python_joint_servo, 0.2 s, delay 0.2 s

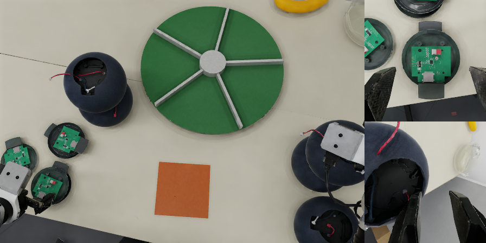R joints -70 -71 27 27 -18 6 74, 396 -317 238, 65 -5 -76, 76 -5 65, 27. L joints 23 58 48 -34 -38 81 -38, 173 317 84, 50 -8 -86, -16 -99 0, 76. Camera 140 -23 842, 32 7 -95, 21 -98 0
right.servo_j([-1.224, -1.233, 0.466, 0.472, -0.320, 0.104, 1.293])
right.gripper.move(0.027)
left.servo_j([0.400, 1.011, 0.830, -0.597, -0.670, 1.422, -0.665])
left.gripper.move(0.076)

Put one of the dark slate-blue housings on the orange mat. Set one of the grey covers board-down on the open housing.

right.servo_j([-1.188, -1.175, 0.487, 0.484, -0.351, 0.139, 1.230])
right.gripper.move(0.026)
left.servo_j([0.278, 1.016, 0.613, -0.491, -0.634, 1.377, -0.590])
